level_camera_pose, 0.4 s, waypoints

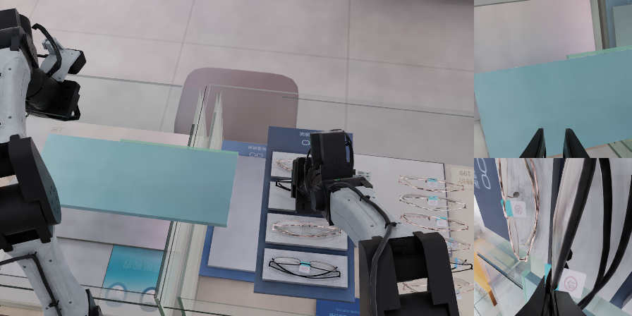R 120 906 525, -22 79 57, -3 58 -82, 3. L -314 803 613, 19 94 27, 95 -12 -28, 15. Camera 976, 0 84 54, 100 0 0
R530726381478579557497558418003 L422701403519594527595488472015

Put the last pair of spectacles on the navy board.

R530734381479582554498555416000 L422701403519594527595488472016
